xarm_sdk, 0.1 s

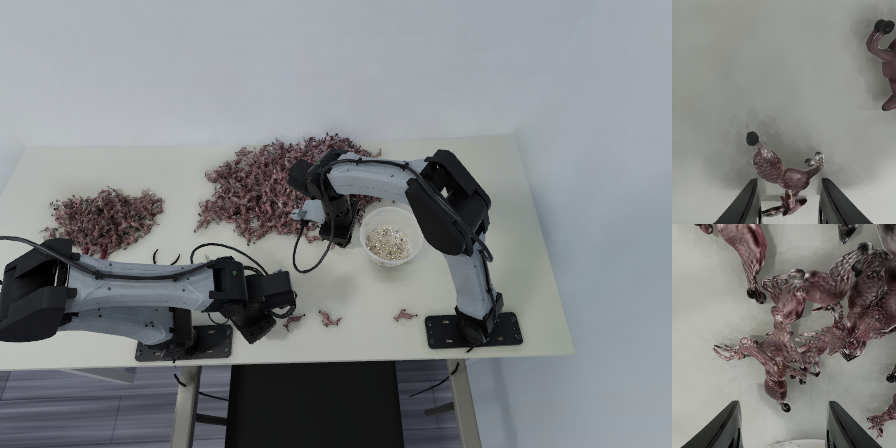R 226 -43 31, -5 -13 -99, 94 -33 0, 42. L 30 156 15, -1 0 -100, -78 -62 0, 30. Camera -179 -17 837, 48 -1 -88, -4 -100 -1
right.set_servo_cartesian([226.2, -42.8, 31.2, -179.8, 7.7, 70.7])
right.set_gripper_position(365)
left.set_servo_cartesian([30.4, 156.1, 15.2, 179.9, 0.4, -51.5])
left.set_gripper_position(259)

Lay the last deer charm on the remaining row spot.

right.set_servo_cartesian([226.5, -42.7, 20.6, -180.0, 7.0, 68.2])
right.set_gripper_position(367)
left.set_servo_cartesian([30.4, 156.1, 15.1, 179.9, 0.4, -51.5])
left.set_gripper_position(262)
